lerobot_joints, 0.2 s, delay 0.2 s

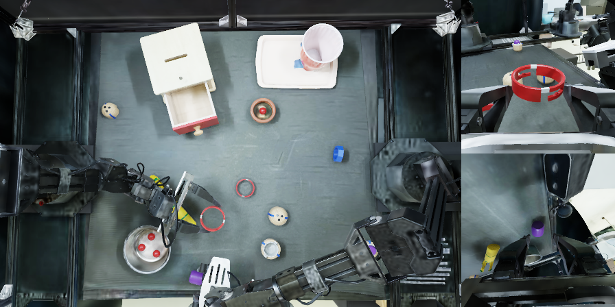R joints 27 41 -24 -4 50 -136, -267 87 50, -12 37 -92, -96 21 21, 50. L joints -1 14 58 25 -67 -7, -95 51 103, -42 -90 -14, -91 42 0, 56. Camera 3 -6 849, 8 1 -100, 0 -100 -1
{"right_j1.pos": 26.5, "right_j2.pos": 40.6, "right_j3.pos": -23.9, "right_j4.pos": -4.3, "right_j5.pos": 49.7, "right_j6.pos": -136.1, "right_grip.pos": 80, "left_j1.pos": -1.3, "left_j2.pos": 14.0, "left_j3.pos": 57.7, "left_j4.pos": 25.4, "left_j5.pos": -67.0, "left_j6.pos": -7.5, "left_grip.pos": 90}

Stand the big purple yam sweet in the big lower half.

{"right_j1.pos": 26.4, "right_j2.pos": 42.5, "right_j3.pos": -23.8, "right_j4.pos": -4.4, "right_j5.pos": 47.9, "right_j6.pos": -136.0, "right_grip.pos": 73, "left_j1.pos": -1.3, "left_j2.pos": 14.0, "left_j3.pos": 57.7, "left_j4.pos": 25.4, "left_j5.pos": -67.0, "left_j6.pos": -7.5, "left_grip.pos": 26}
